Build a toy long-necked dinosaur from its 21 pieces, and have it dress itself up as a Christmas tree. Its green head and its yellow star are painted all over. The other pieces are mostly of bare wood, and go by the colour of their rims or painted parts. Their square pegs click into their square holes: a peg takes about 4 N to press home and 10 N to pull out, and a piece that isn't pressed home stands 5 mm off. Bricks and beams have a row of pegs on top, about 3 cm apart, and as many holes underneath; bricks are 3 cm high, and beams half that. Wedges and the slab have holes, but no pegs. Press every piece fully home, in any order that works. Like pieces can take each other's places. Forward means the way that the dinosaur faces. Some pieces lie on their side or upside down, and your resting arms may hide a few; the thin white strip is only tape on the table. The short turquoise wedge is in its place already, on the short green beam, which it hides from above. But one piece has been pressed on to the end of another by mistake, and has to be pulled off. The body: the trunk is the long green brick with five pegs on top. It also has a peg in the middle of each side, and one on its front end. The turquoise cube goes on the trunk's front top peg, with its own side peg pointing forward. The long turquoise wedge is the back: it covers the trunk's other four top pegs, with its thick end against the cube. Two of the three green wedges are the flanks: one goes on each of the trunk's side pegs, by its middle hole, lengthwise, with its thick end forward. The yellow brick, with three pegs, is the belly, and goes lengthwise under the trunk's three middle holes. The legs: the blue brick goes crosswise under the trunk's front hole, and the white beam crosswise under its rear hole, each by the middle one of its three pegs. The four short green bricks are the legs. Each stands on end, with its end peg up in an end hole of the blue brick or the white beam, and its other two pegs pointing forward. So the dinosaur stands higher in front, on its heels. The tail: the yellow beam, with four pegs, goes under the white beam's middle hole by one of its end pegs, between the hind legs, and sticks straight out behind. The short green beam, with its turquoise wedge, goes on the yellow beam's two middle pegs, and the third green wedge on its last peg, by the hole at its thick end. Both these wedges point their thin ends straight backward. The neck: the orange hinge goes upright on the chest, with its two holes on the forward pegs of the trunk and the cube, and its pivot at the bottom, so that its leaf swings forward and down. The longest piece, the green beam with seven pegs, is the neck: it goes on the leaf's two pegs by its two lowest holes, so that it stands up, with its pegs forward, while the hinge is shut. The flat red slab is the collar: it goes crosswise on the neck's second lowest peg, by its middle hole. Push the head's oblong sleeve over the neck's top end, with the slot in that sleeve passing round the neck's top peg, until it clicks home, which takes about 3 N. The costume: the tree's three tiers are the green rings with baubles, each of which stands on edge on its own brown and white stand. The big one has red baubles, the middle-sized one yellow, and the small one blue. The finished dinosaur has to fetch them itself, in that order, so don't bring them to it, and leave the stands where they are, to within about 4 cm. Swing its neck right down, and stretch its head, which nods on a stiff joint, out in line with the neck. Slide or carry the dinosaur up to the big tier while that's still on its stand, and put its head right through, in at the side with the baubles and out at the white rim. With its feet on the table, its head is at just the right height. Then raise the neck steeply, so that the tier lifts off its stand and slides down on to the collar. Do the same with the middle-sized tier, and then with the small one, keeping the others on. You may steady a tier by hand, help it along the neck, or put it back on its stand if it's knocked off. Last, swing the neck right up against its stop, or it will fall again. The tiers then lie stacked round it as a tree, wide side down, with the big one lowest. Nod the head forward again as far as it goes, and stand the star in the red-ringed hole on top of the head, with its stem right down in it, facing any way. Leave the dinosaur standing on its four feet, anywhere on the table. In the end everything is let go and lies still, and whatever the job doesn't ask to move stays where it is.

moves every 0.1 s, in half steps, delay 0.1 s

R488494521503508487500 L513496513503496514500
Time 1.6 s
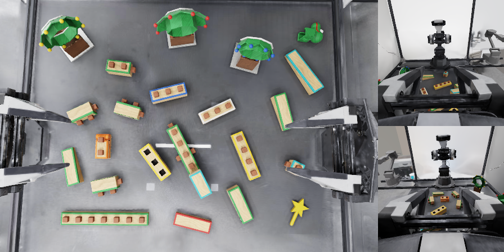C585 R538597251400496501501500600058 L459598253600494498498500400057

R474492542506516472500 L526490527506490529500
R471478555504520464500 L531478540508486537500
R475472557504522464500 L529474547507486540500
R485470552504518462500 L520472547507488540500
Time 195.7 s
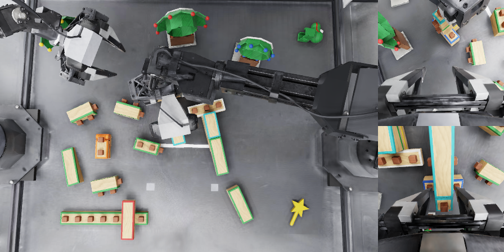C585 R491664283498600501403498476044 L462654301558581492462518409051

R505484476515500505500
R504474462522498506500
R500468453522496507500
R504478454522496507500
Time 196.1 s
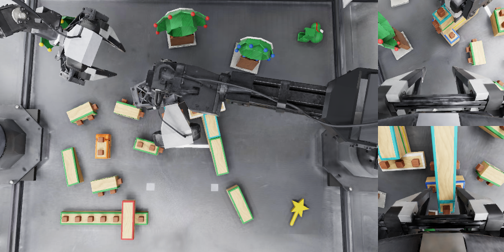C585 R493663280497600509403500477044 L462654301558581492462518409051

R506484462524498507500
R506490464524500507500
R506494462524498507500
R508496461524498507500
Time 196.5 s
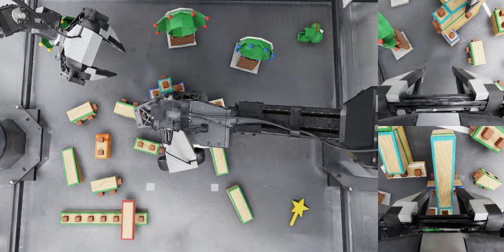C585 R494662274495597523403500476044 L462654301558581492462518409051

R506496462522498507500
R506496464524498507500
R507496466524496507500
R503498475515496505500
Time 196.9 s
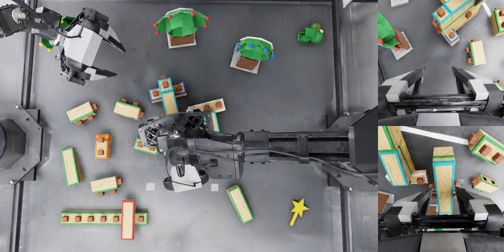C585 R496663267491592537403500477044 L462654301558581492462518409051

R502496479513496503500
R502496483513500505500
R505498485513500505500
R500502484511498504500
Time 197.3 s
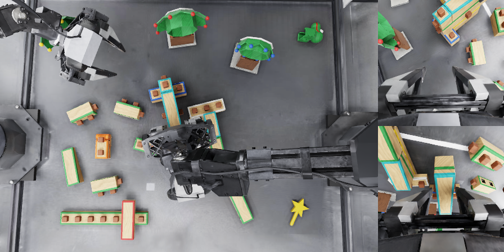C585 R497664264490590543403500476044 L462654301558581492462518409051

R499504488509498502500
R498506490507498503500
R500514492506498501500
R501514494
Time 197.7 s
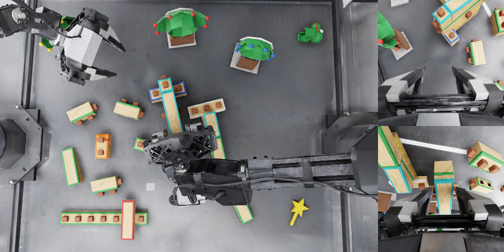C585 R496665263488588546403499476044 L462654301558581492462518409051

R501512494
R501512496
R499510496
R501510496
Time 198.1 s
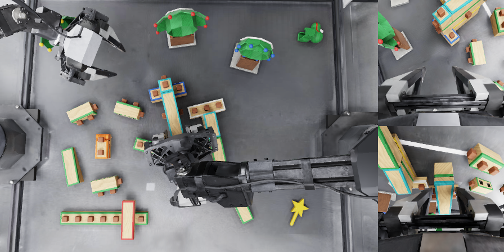C585 R496665262488587547403499476044 L462654301558581492462518409051

R501510496
R502510498
R502508498502500500460
R502506500500500500460
R500502500500500500470
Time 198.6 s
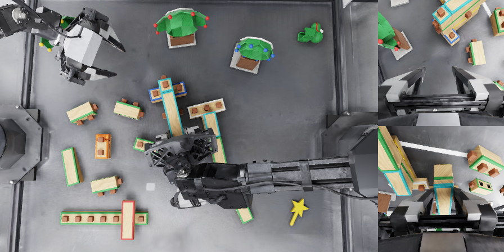C585 R497666262488587548403500475031 L462654301558581492462518409051

R500502500500500500470
R500500500500500500470
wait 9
R500476500
R500448500
R503426505
R501406512
R502392530500500510490 L511504483490496500500
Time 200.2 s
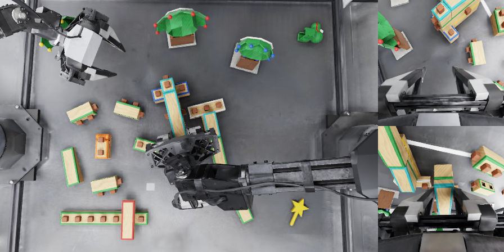C585 R499663262491587548403504475031 L462654301558581492462518409051

R510392545501502512490 L524506470480494500500
R516396556500504510490 L534508460474494502500
R531422567500504508490 L540506457472492502500
R541444575500502508490 L539508455472492502500
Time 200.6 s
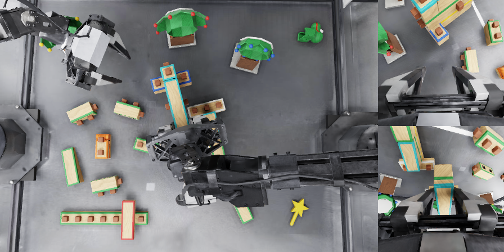C585 R501649268489587547403502474031 L466655295557580483466505406051

R542458573501502506490 L536508459474492502500
R543488564501502506490 L537508463474492502500
R541512559501502506490 L539506461472492502500
R540526551501500506490 L538506459471492500500
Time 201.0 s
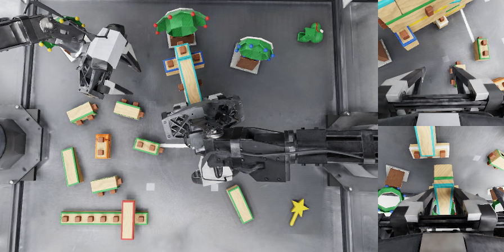C585 R508649277489588547403501474031 L472657289557578475470491405051

R529524541501502506490 L539506455469492501500
R519516529501502506490 L540506457471492500500
R510508518501502506490 L537504461474492502500
R503496514503500505490 L525502476484496501500
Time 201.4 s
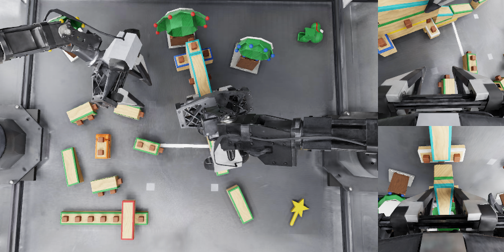C585 R514658282489588546403501474031 L479658280558573463476472407051

R501494512503502505490 L520502479486496501500
R498494511503502505490 L519502482487496499500
R498496509 L518502480485496499500
R498498509 L517500484490498500500
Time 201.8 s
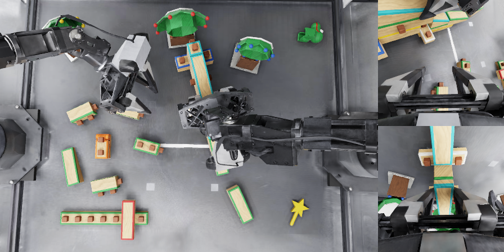C585 R514659282487588547403500474031 L482659277559570459478465409051

R498500509 L515498484490498500500
R500504508 L513500485490498500500
R498506509 L513500485490498500500
R500506508 L513498487492496500500
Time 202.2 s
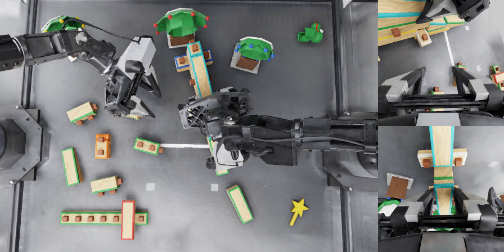C585 R514661282487587547403499474031 L484659275559568456480459411051

R500502508 L508498490
R500498508 L505500495
R498494509
R498494509
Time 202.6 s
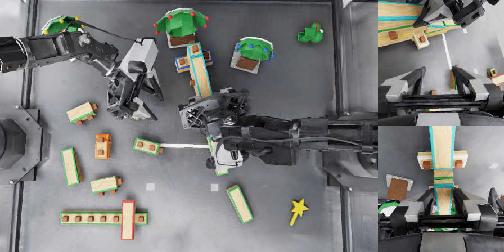C585 R514661282487587547403499474031 L485659274559566455480457412051

R497494507
R497494507
R497496505
R499496504
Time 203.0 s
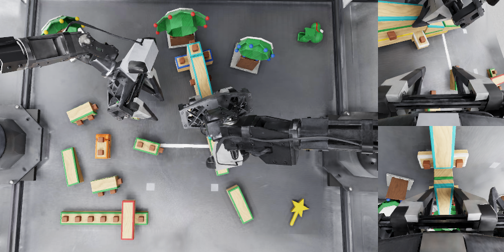C585 R514661283487587547403499474031 L485659273559566455480457412051

R496496501
R496496501
hold
hold
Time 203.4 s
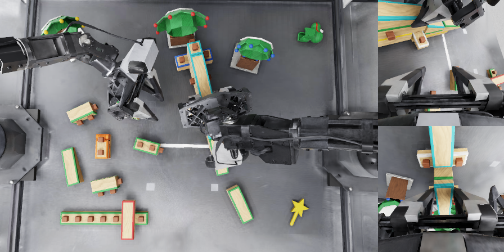C585 R514661283487587548403499474031 L485659273560566455480457412051

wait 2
R501502496
R504506491498500500490
R506508490
R504510491
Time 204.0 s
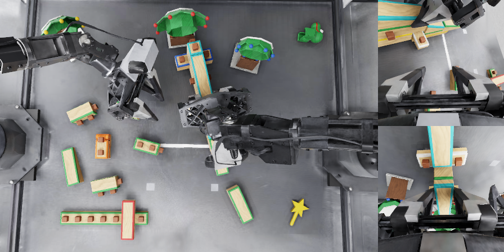C585 R514661283486587547403498475031 L485659273560566455480457412051

R507514492
R507514492
R509512494
R509512494
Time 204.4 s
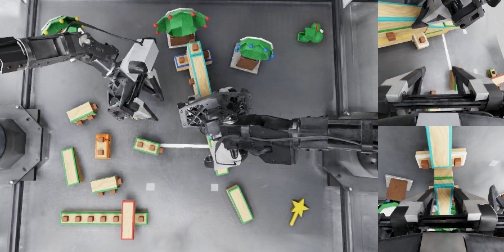C585 R514661283486587547403498476031 L485659273560566455480457412051

R507510494
R507510494
R507508494
R505506495
R503504495
R501502496
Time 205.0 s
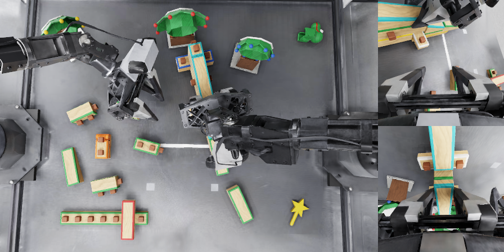C585 R514662282487587547403499475031 L485659273560566455480457412051

hold
hold
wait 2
R498504498498500498490
R500508498
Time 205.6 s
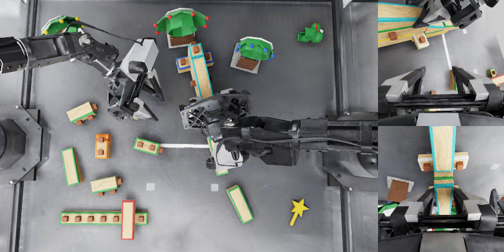C585 R515663282487587547403499475031 L485659273560566455480457412051

R498504498
R496502499
R498504498
R501502496498500498490
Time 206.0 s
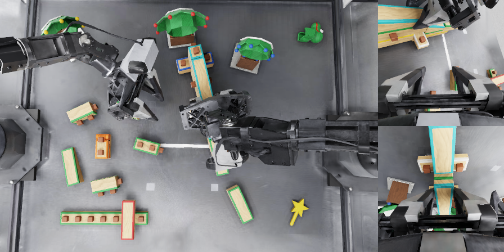C585 R515664282488588546403499475031 L485659273560566455480457412051

R502498500
R503498503500500498490
R501498506
R500494508502500500490
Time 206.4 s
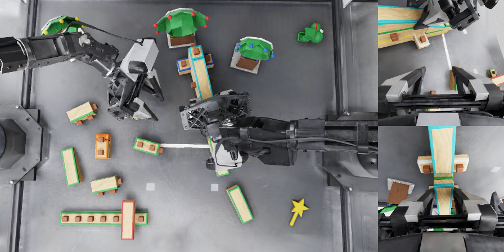C585 R515664281488588546403500475031 L485659273560566455480457412051

R497496505
R495498503500500502490
R497500503
R500502500498500500490
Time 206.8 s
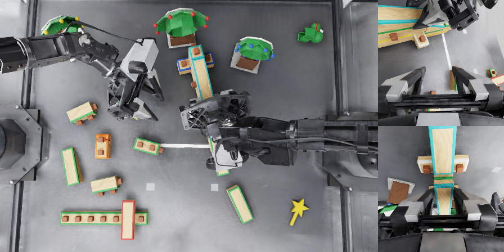C585 R515664282488588546403500474031 L485659273560566455480457412051

R502508500
R502512500
R504514501
R506518501499502496490
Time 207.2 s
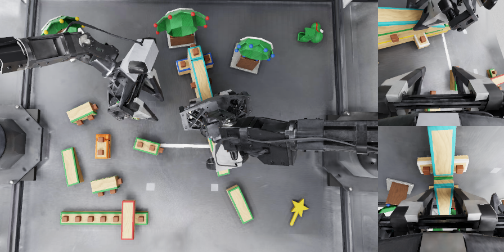C585 R515665281487588546403499474031 L485659273560566455480457412051

R508520500
R508522498
R512528497497504495490
R510526500497504495490
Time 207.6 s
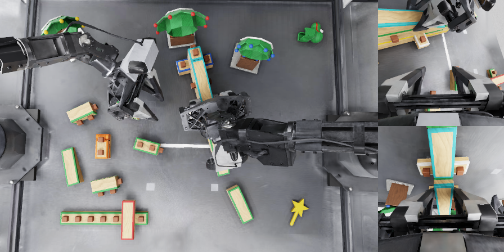C585 R515666281487587547403500474032 L485659273560566455480457412051

R500500500500500500490
hold
R502504500
R502504500
R500498502
R498494502
R496494501
R496494501
R496494501
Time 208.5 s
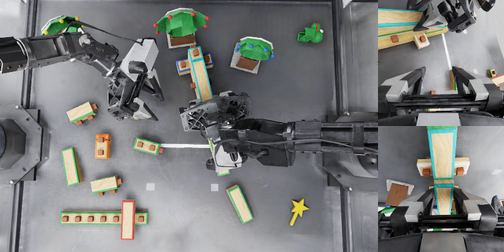C585 R515666281488587547403500474032 L485659273560566455480457412051

R497494503
R496494501
R496494501
R494494501
R497494503
R497496503
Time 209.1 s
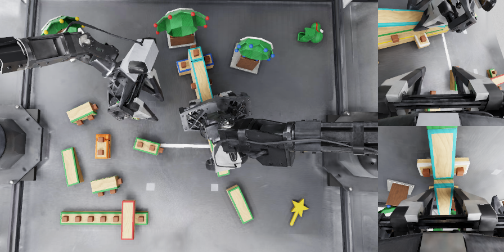C585 R515665281488588547403501474032 L485659273560566455480457412051

R497496503
R497496503
hold
hold
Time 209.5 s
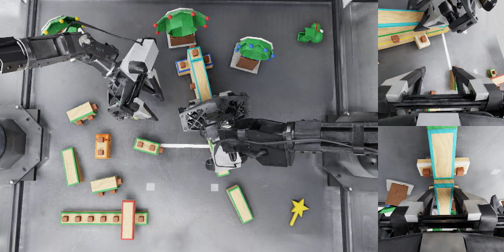C585 R514665281488588547403500474032 L485659273560566455480457412051

hold
R500474502 L480500504512504508494
R502450500 L458504505524508515494
R502430498 L446500508531510520500
R500416498499500506490 L442498507535512521500
R498436498500500508490 L442500505535512521500
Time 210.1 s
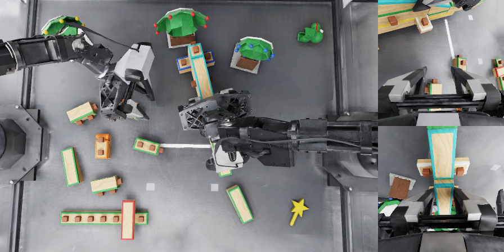C585 R515658281489588547404502474032 L476660274548579463481468407046

R498462498499500506490 L439502503535514521500
R500482498 L440504505533514521500
R500484498 L442506505533514521500
R497484497 L462504504523510513500
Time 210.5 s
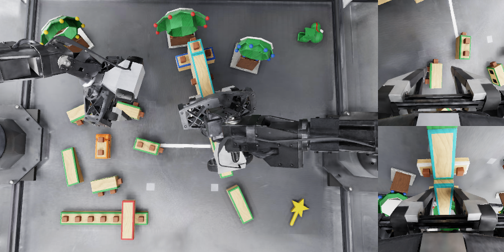C585 R515655281489588546403501474032 L466662275534591476478483404046

R498482498 L469506509523508511500
R498488498 L470508511523506511500
R500492498 L475504509520506508500
R500496498 L487510507515504503500
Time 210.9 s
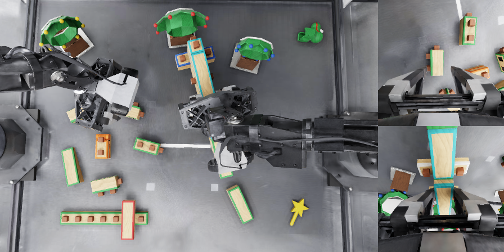C585 R515653281487588546403500474032 L460663276526596486475493403046

L495514507511502502500
L499516506506502501500
L500518502504502501500
L501522504504500501500
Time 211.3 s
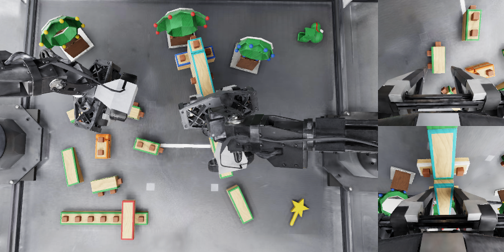C585 R515653281487588546403499474032 L460665277526596490474497403046

L500522502
L500520500505500503500
L498514502
L498508502
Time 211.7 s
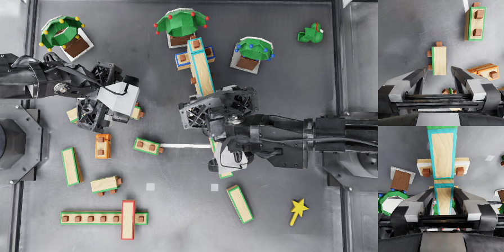C585 R515653281487588546403499474032 L460667276525596492474499403046

L498506502
L498506502
L500506502
L500506502
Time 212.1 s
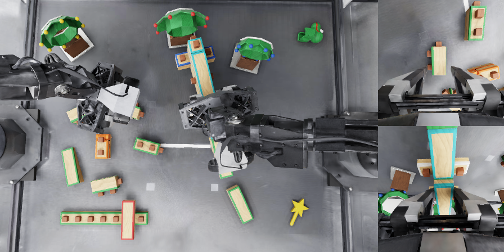C585 R515653281487588546403499474032 L460668277525597492474499403046

hold
hold
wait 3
L504506499
L504514499
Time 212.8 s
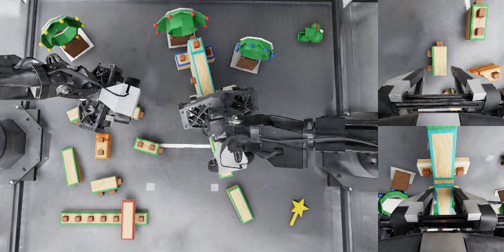C585 R515653281487588546403499474032 L460669277525597493474499403046

L505520497
L505522495
L503514495
L501512496
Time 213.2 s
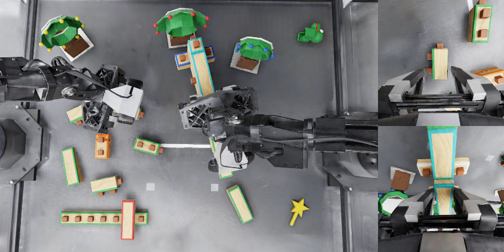C585 R515653281487588546403499474032 L461672277525597493475500403046

L502514498
L502512500
L503512497
L503514495
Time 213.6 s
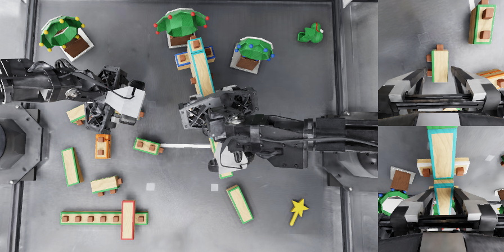C585 R515653281487588546403499474032 L461674277525597493475499403046

L503514495
L501510496
L500504498
hold
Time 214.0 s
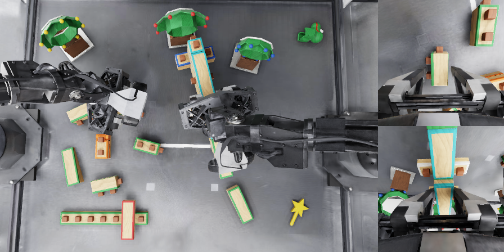C585 R515653281487588546403499474032 L462676276525597493475499403046

hold
hold
hold
L498500498500502500460
L498500498500502500460
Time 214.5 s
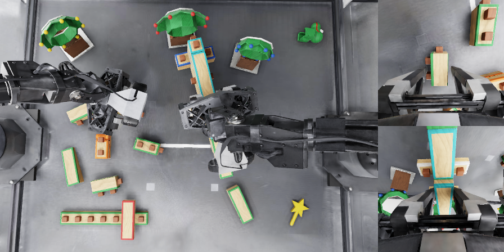C585 R515653281487588546403499474032 L462676276525597493475499403039

L500500500500502500468
L500500500498500500470
L500498500500500498470
L500500502500500500470
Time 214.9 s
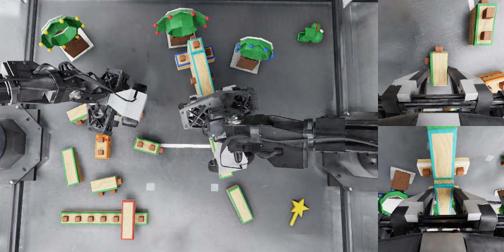C585 R515653281487588546403499474032 L462676276525597492473499404031

hold
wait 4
R482466483499508515490 L500470500
R466432465498514529490 L500440500
R455410465496516540490 L504418501497498488490
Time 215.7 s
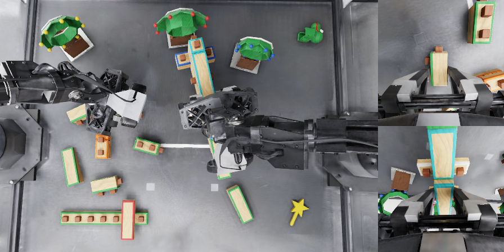C585 R513649279484587547402494479032 L460673275522597491473498404031

R454404475495518542490 L511408506495496479490
R458408493494520540490 L512404508493492467490
R460408503495522542490 L510400510491490459490
R459406501495520544490 L506402511492488453490
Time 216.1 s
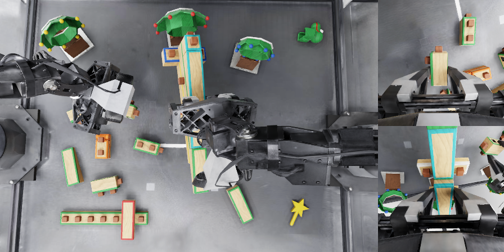C585 R505634276470583547405470491032 L462657275538592488475498403031

R456404497497518544490 L500410510492488453490
R456404497497518544490 L498416511490486453490
R456404497500518545490 L500418508488486454490
R460406515500518545490 L501418506484486454490
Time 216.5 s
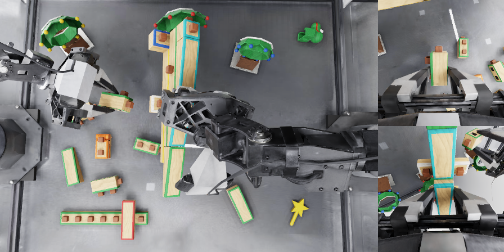C585 R498620276457574551414448503032 L462643277563577487480500402031

R464408530500518545490 L505418503484486454490
R475434524501510533490 L507422505487488460490
R488460519502506518490 L508430507490490465490
R494480510500502508490 L505454505493492477490
